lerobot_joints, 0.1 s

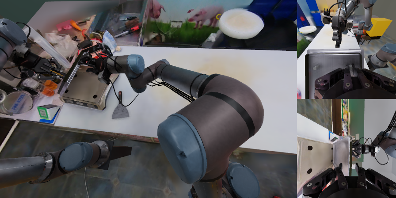R joints 129 -54 88 -196 -45 78, 414 391 325, 9 97 -22, 2 22 98, 51. L joints 115 -89 97 -72 -125 -50, 361 502 299, -7 -67 -74, -100 10 0, 13. Camera 78 -10 752, 39 11 -91, 12 -99 -7
{"right_j1.pos": 128.6, "right_j2.pos": -53.8, "right_j3.pos": 88.0, "right_j4.pos": -196.3, "right_j5.pos": -44.7, "right_j6.pos": 78.1, "right_grip.pos": 58, "left_j1.pos": 115.3, "left_j2.pos": -89.5, "left_j3.pos": 97.2, "left_j4.pos": -72.3, "left_j5.pos": -125.2, "left_j6.pos": -50.0, "left_grip.pos": 15}

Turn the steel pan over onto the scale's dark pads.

{"right_j1.pos": 128.7, "right_j2.pos": -53.5, "right_j3.pos": 87.6, "right_j4.pos": -196.3, "right_j5.pos": -44.8, "right_j6.pos": 78.2, "right_grip.pos": 57, "left_j1.pos": 115.3, "left_j2.pos": -89.4, "left_j3.pos": 97.2, "left_j4.pos": -72.3, "left_j5.pos": -125.2, "left_j6.pos": -50.0, "left_grip.pos": 0}
